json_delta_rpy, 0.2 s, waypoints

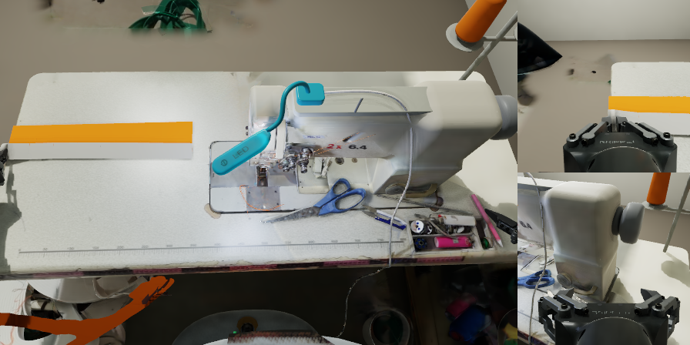R 302 -460 169, 76 30 -57, 37 -93 -1, 102. L 496 540 26, 85 4 -52, 5 -100 0, 9. Camera 99 26 756, 41 -6 -91, -5 -100 5

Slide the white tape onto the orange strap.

{"left": {"position": {"x": 13.6, "y": 2.4, "z": -2.4}, "rotation": {"roll": -0.2, "pitch": 2.5, "yaw": 0.9}, "grip": 0.00}}
